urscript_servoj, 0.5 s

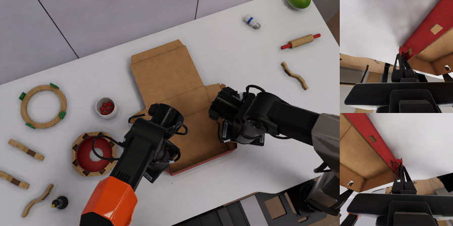R joints 35 107 -78 61 1 65, 227 -168 60, -4 1 -100, -50 -87 1, 2. L joints -47 128 -117 81 -10 -75, 228 46 63, -22 -8 -97, 48 -88 -3, 2. Camera 171 51 843, 24 -9 -97, -36 -93 0
servoj([0.6145, 1.8649, -1.3655, 1.0574, 0.0237, 1.1356]) # right
rq_move(249) # right
servoj([-0.8186, 2.2418, -2.0444, 1.4139, -0.1753, -1.3022]) # left
rq_move(249) # left

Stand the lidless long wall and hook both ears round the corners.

servoj([0.6087, 1.8556, -1.3504, 1.0537, 0.0237, 1.1290]) # right
rq_move(209) # right
servoj([-0.8205, 2.2483, -2.0474, 1.4160, -0.1711, -1.3077]) # left
rq_move(255) # left
